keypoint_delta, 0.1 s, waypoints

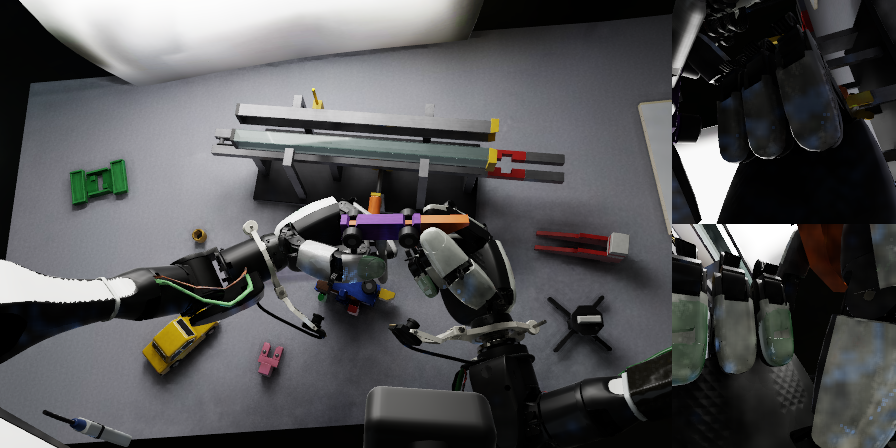R 41 617 181, 2 -81 59, -2 -59 -81, 24, tips 48 98 68, 50 49 73, 23 76 8, 36 74 -7, 49 74 -22. L -15 653 154, 75 -65 -9, 52 51 68, 10, tips 27 -96 61, 26 -60 64, 13 -81 2, 28 -79 -10, 44 -78 -23. Camera 852, -10 95 29, 99 11 0

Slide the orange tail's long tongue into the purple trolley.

R527502499500503505498495494t500499500i500501500 L501500499493493495503503509t500500500i500500500r500500500
